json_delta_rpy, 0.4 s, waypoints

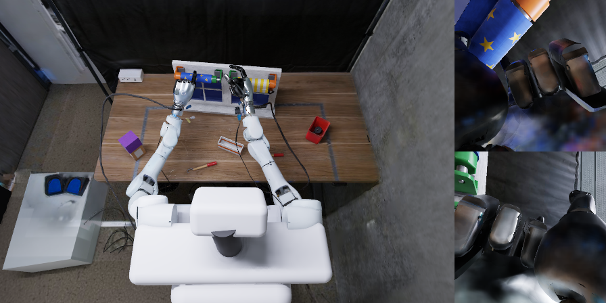R 675 18 411, 36 79 50, -93 32 17, 52, tips -28 -130 246, -26 -195 247, -5 -142 145, 20 -138 143, 37 -147 131. L 746 193 296, 96 -9 -26, 26 -4 96, 45, tips -46 139 232, -46 195 230, -20 155 132, 0 156 130, 15 166 116. Camera -180 -10 1308, 46 2 -89, 2 -100 -2

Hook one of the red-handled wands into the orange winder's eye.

{"right": {"position": {"x": 0.6, "y": -8.8, "z": -0.8}, "grip": 0.57, "index": {"index_x": 0.1, "index_y": 0.3, "index_z": 0.0}, "ring": {"ring_x": 0.1, "ring_y": 0.1, "ring_z": 0.2}}, "left": {"position": {"x": -67.3, "y": 9.8, "z": 10.2}, "rotation": {"roll": -1.7, "pitch": 2.4, "yaw": 1.0}, "grip": 0.57, "thumb": {"thumb_x": -1.0, "thumb_y": -2.5, "thumb_z": 0.4}, "index": {"index_x": -1.0, "index_y": 2.4, "index_z": 0.4}}}
